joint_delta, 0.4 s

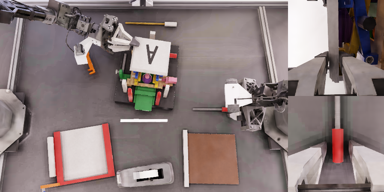R joints -14 -20 75 11 17 -23, 35 -279 14, 1 33 -94, 100 -2 0, 28. L joints 51 34 23 78 -78 56, 215 27 100, -37 -93 -7, 0 7 -100, 12. Camera -161 14 798, 30 -2 -96, -1 -100 1

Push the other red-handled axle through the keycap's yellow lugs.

R505507501483500521500 L507543495472452550488
